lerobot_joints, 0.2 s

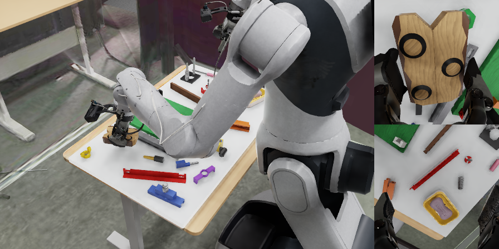R joints -72 -37 77 -127 -34 4 86, 369 -237 263, 35 24 -91, 57 -82 0, 109. L joints 59 -72 -61 -76 48 43 -63, 488 213 71, 31 -2 -95, 38 -91 15, 74. Camera -219 846 883, 43 -64 -64, -83 -56 0
{"right_j1.pos": -72.3, "right_j2.pos": -37.2, "right_j3.pos": 77.5, "right_j4.pos": -127.1, "right_j5.pos": -34.1, "right_j6.pos": 4.1, "right_j7.pos": 86.3, "right_grip.pos": 91, "left_j1.pos": 58.5, "left_j2.pos": -71.8, "left_j3.pos": -60.7, "left_j4.pos": -76.2, "left_j5.pos": 48.5, "left_j6.pos": 43.0, "left_j7.pos": -62.6, "left_grip.pos": 61}

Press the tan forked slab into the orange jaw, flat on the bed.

{"right_j1.pos": -72.3, "right_j2.pos": -37.2, "right_j3.pos": 77.5, "right_j4.pos": -127.1, "right_j5.pos": -34.1, "right_j6.pos": 4.1, "right_j7.pos": 86.3, "right_grip.pos": 90, "left_j1.pos": 58.9, "left_j2.pos": -76.0, "left_j3.pos": -60.7, "left_j4.pos": -76.6, "left_j5.pos": 53.9, "left_j6.pos": 40.8, "left_j7.pos": -64.5, "left_grip.pos": 28}
